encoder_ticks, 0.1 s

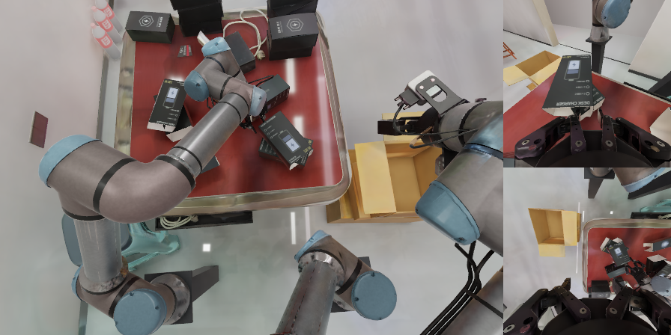R joints 46 -125 110 -94 -70 -40, 378 -358 453, 47 1 -88, -1 100 1, 88. L joints 59 -50 77 -100 -124 -56, 554 -52 115, -48 -36 -80, -53 85 -6, 40. Camera 145 -33 1008, 28 2 -96, -8 -100 -4
2568,621,3296,978,1247,1590,88,2719,1475,2922,911,632,1412,40

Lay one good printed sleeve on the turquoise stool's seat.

2568,621,3296,978,1247,1590,88,2708,1479,2953,871,629,1400,40
